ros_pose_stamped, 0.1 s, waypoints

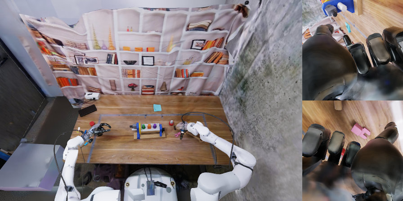R 525 -247 71, -24 14 -96, -94 -27 20, 91, tips 31 -115 241, 30 -226 240, 36 -146 143, 59 -145 137, 72 -151 119. L 523 336 187, -2 -98 -21, 82 10 -56, 28, tips -44 154 224, -43 193 222, -21 159 126, 2 160 127, 18 171 111. Camera -65 37 1289, 62 -3 -78, -2 -100 2
right_pose: {position: {x: 0.5251, y: -0.2472, z: 0.0715}, orientation: {x: 0.786, y: -0.602, z: -0.140, w: 0.017}}
right_gripper: {position: 0.0913}
right_thumb: {thumb_x: 0.0312, thumb_y: -0.1152, thumb_z: 0.2414}
right_index: {index_x: 0.0302, index_y: -0.2259, index_z: 0.2400}
right_middle: {middle_x: 0.0360, middle_y: -0.1458, middle_z: 0.1429}
right_ring: {ring_x: 0.0594, ring_y: -0.1454, ring_z: 0.1375}
right_little: {little_x: 0.0718, little_y: -0.1511, little_z: 0.1186}
left_pose: {position: {x: 0.5225, y: 0.3357, z: 0.1871}, orientation: {x: 0.369, y: 0.685, z: -0.560, w: 0.285}}
left_gripper: {position: 0.0281}
left_thumb: {thumb_x: -0.0437, thumb_y: 0.1538, thumb_z: 0.2240}
left_index: {index_x: -0.0426, index_y: 0.1927, index_z: 0.2219}
left_middle: {middle_x: -0.0207, middle_y: 0.1595, middle_z: 0.1264}
left_ring: {ring_x: 0.0018, ring_y: 0.1600, ring_z: 0.1266}
left_little: {little_x: 0.0181, little_y: 0.1714, little_z: 0.1111}

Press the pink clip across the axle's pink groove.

right_pose: {position: {x: 0.5218, y: -0.2494, z: 0.0672}, orientation: {x: 0.782, y: -0.606, z: -0.147, w: 0.020}}
right_gripper: {position: 0.0940}
right_thumb: {thumb_x: 0.0313, thumb_y: -0.1156, thumb_z: 0.2415}
right_index: {index_x: 0.0305, index_y: -0.2253, index_z: 0.2402}
right_middle: {middle_x: 0.0359, middle_y: -0.1459, middle_z: 0.1427}
left_pose: {position: {x: 0.5225, y: 0.3357, z: 0.1872}, orientation: {x: 0.369, y: 0.686, z: -0.561, w: 0.281}}
left_gripper: {position: 0.0296}
left_thumb: {thumb_x: -0.0433, thumb_y: 0.1547, thumb_z: 0.2237}
left_index: {index_x: -0.0422, index_y: 0.1915, index_z: 0.2216}
